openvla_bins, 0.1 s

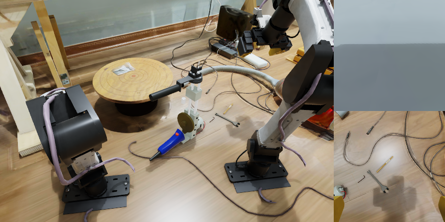R 309 -199 698, -6 37 93, 99 -8 9, 94. L -401 23 777, -53 -9 84, 79 -41 45, 91. Camera 615, 0 -74 -67

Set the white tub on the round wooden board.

128 128 128 128 128 128 255 128 128 128 128 127 127 227
